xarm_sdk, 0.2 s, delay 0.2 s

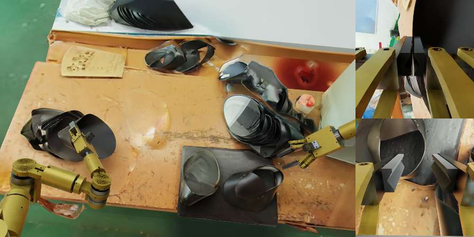R 451 -392 155, -17 53 -83, 95 32 1, 39. L 529 488 128, 70 58 -42, -20 -40 -89, 3. Camera 58 15 1179, 47 3 -88, 10 -100 2
right.set_servo_cartesian([451.1, -391.6, 154.6, 179.2, -33.9, 109.2])
right.set_gripper_position(367)
left.set_servo_cartesian([528.5, 488.2, 127.7, -115.0, -9.7, -45.7])
left.set_gripper_position(25)

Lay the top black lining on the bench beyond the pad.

right.set_servo_cartesian([449.4, -389.9, 152.6, 179.5, -34.3, 109.0])
right.set_gripper_position(373)
left.set_servo_cartesian([546.2, 442.3, 129.8, -115.1, -9.5, -51.6])
left.set_gripper_position(0)
